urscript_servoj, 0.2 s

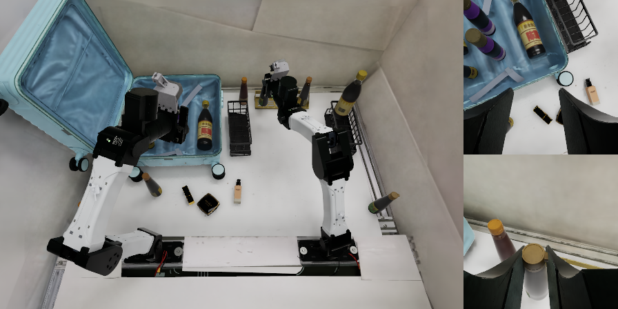R joints 16 129 98 28 0 0, 641 -119 195, 96 29 -6, 29 -96 0, 24. L joints -22 72 94 -57 1 0, 299 188 346, 76 -31 -57, -37 -93 0, 54. Camera -151 26 953, 50 0 -87, -1 -100 -1
servoj([0.2811, 2.2492, 1.7124, 0.4831, -0.0064, 0.0045]) # right
rq_move(192) # right
servoj([-0.3844, 1.2486, 1.6456, -0.9976, 0.0100, -0.0007]) # left
rq_move(110) # left

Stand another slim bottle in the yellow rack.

servoj([0.2772, 2.2665, 1.7147, 0.4910, -0.0020, 0.0062]) # right
rq_move(255) # right
